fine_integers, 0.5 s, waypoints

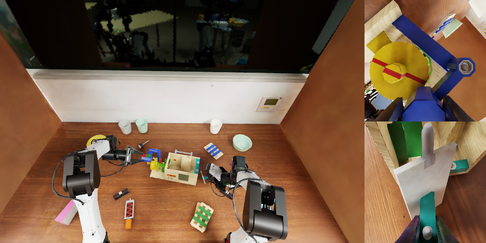R 313 -201 60, 31 63 -71, 92 -38 7, 12. L 413 152 109, 10 -94 -34, 76 -15 64, 34. Camera -57 -32 886, 69 -3 -73, -1 -100 3
31344,-20085,5983,-21485,-14809,-9350,1167,41253,15204,10914,17348,8767,-4785,3407

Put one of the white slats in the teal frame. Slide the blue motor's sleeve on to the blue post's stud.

31414,-20102,5984,-21484,-14819,-9390,44,41078,14685,10409,17188,8135,-4356,0
